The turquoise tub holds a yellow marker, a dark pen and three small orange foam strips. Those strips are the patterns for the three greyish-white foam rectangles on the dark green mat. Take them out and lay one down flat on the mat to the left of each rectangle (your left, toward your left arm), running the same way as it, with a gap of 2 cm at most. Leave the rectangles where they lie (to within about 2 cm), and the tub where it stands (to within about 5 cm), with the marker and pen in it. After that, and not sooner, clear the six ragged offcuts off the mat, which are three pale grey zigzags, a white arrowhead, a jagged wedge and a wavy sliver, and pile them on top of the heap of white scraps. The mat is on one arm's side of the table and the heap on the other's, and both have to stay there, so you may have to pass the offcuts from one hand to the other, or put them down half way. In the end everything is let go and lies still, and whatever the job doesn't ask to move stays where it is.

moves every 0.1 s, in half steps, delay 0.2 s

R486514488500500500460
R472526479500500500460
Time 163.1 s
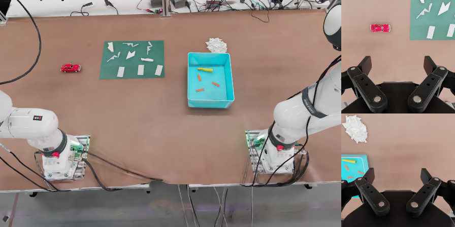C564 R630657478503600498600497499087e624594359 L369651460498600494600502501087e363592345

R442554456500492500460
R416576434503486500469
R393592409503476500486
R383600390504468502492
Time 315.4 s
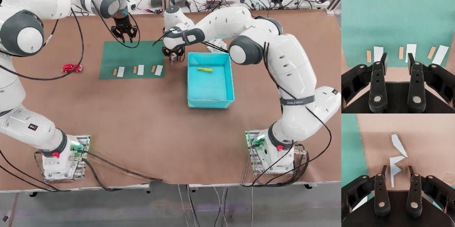C564 R499759471501600498600499501041e574644393 L436717467500600499600500502036e382605369

R496500504
hold
hold
R500502497
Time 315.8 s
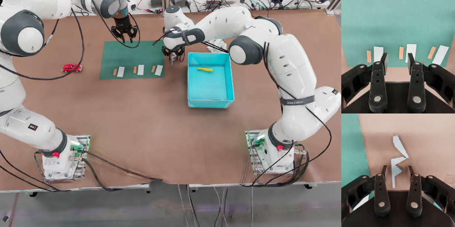C564 R498759472501600499600499501041e574644393 L436717467500600499600500502036e382605369

R502504496
R503504494
R504502496
R503500497
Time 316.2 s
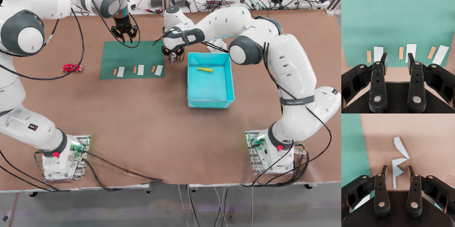C564 R498759472500600500600500501041e574644393 L436717467500600499600500502036e382605369

hold
R501496499
R501496499500500500460
R501496499500500500460
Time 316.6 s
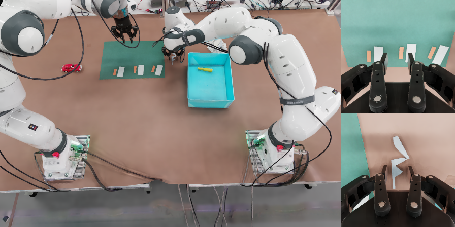C564 R498760472500600500600500501041e574644393 L436717467500600499600500502036e382605369

R500496497500500500461
R502500496499500499478
R500500497499500499480
R500500497499500499480
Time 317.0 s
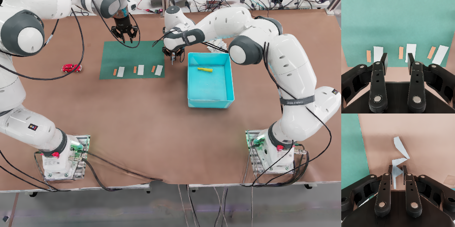C564 R498759472500600500600500501020e574643393 L437717467500600499600500503036e382605369

R500500497499500499480
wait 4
R501476499
R503452500
R510402505
R517358509
R548332519
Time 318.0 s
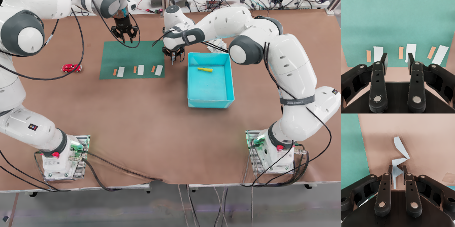C564 R499757471501600499600499501020e574642392 L437717467500600499600500503036e382605369

R578322525
R623352535
R656386540498496504490
R678432544497494506490
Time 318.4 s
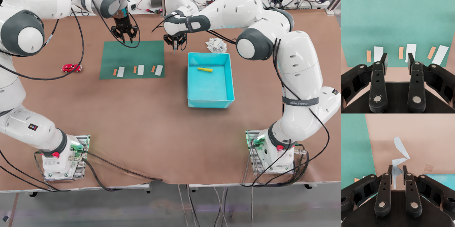C564 R504735475502600501600498499020e579631390 L436717467500600499600500503036e382605369

R685464543496494507490
R683490540496494507490
R674506542497494508490
R657526542498494510490
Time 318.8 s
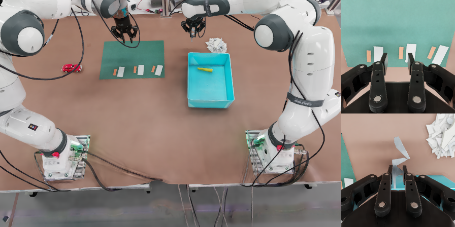C564 R531723485504600500600496499020e591620388 L436717467500600499600500503036e382605369

R642540540500494511490
R611562533501494510490
R587576528501494510490
R552588520501494510490
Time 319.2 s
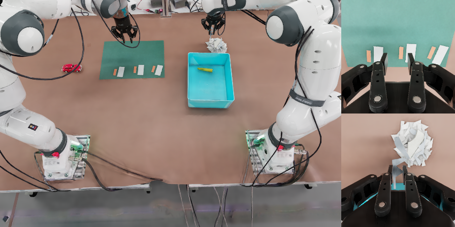C564 R558727492505600499600495500020e600617390 L436717467500600499600500503036e382605369

R525596518501494510490
R502590517504494510490
R491582517504494510490
R487562515504496510490
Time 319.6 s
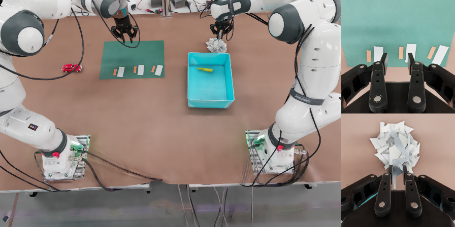C564 R569739493504600498600496500020e603619393 L436717467500600499600500503036e382605369

R488544514503496509490
R490524515503496509490
R488510517503496509490
R490504518503496509490
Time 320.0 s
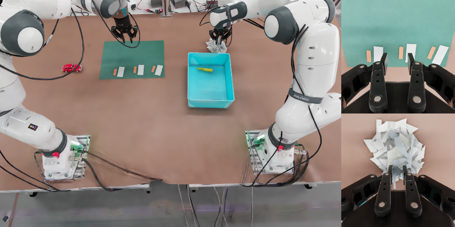C564 R569749493504600498600496501020e602623396 L436717467500600499600500503036e382605369

R490502518503496509490
R488502519503496509490
R488502519503496509490
R491502517504498507490
R494504514503498506490
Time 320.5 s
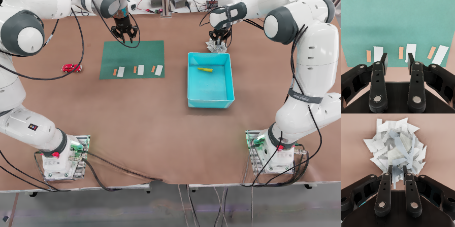C564 R569749493503600498600497502020e602623397 L436717467500600499600500503036e382605369

R495504510
R494504505
R494502503
R493500501
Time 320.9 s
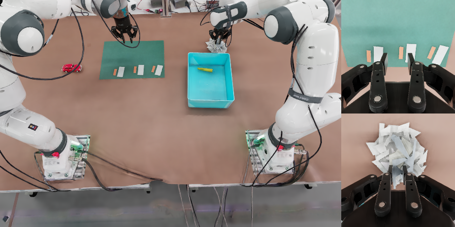C564 R569749495501600500600499503020e602624397 L436717467500600499600500503036e382605369

R496500498
hold
hold
R501498499500502500514
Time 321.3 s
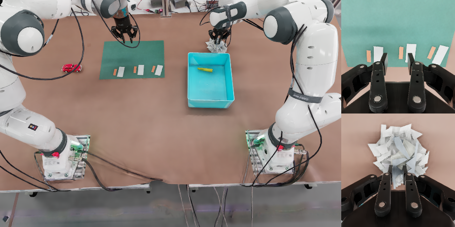C564 R568750495500600500600500503020e602624397 L436717467500600499600500503036e382605369

R501498499500500500514
R501498499500500500514
R501498499500500500507
R500476497
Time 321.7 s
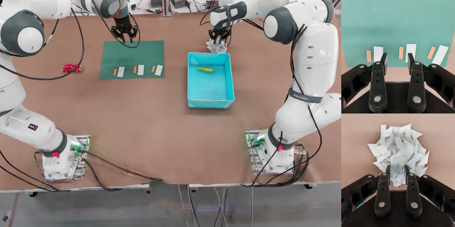C564 R568750496500600500600500503031e602624397 L436717467500600499600500503036e382605369

R500454497
R500416486
R504380469
R507370452
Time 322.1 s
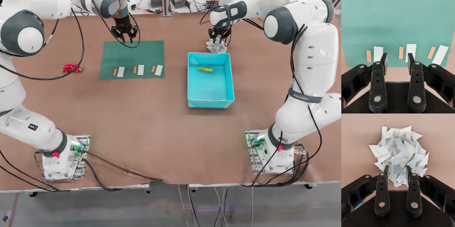C564 R567748496500600501600500503034e603623397 L436717467500600499600500503036e382605369

R508372438
R512404434
R512434434
R513466444
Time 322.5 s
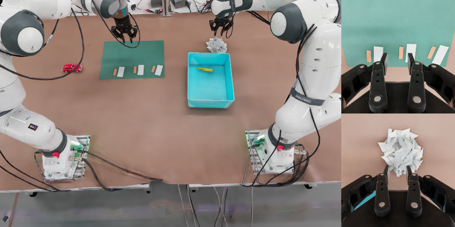C564 R566731495499600501600501504034e604617392 L436717467500600499600500503036e382605369

R513486455494502497500
R512496464494504497500
R509498469
R509496472
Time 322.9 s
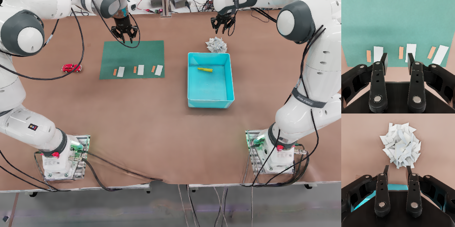C564 R567725492499600501600501504034e606612387 L436717467500600499600500503036e382605369

R508494473
R508492476
R505490482
R503490489
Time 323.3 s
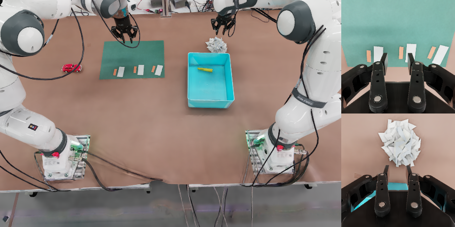C564 R567726490500600499600500503034e606611387 L436717467500600499600500503036e382605369

R503494494
hold
R503504503
R501506504
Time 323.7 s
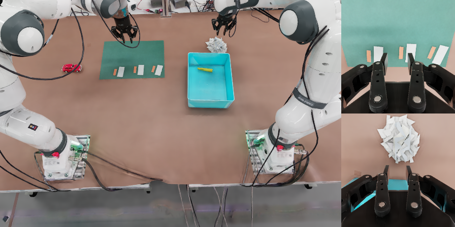C564 R568724487500600499600500502034e606610385 L436717467500600499600500503036e382605369

R500504506
R497504506
R497504506
R497504506
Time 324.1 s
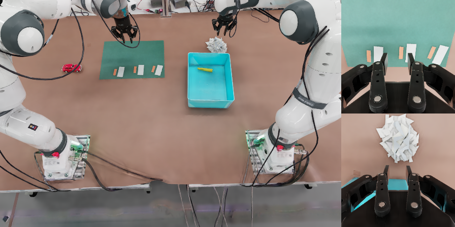C564 R568725487500600499600500502034e606610385 L436717467500600499600500503036e382605369

R497504506
R498504507
R498504507
R498504507
R498504507
R498502507
R498502507
R498500507
R497500506
R497498506
R498498504
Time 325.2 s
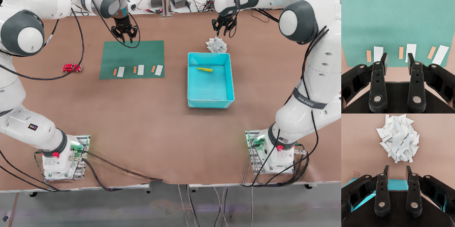C564 R568725487500600499600500502034e606610385 L436717467500600499600500503036e382605369

hold
hold
hold
hold
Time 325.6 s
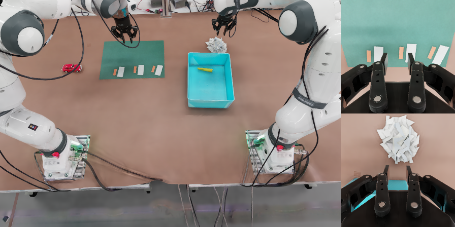C564 R568725488500600499600500502034e606610385 L436717467500600499600500503036e382605369

done
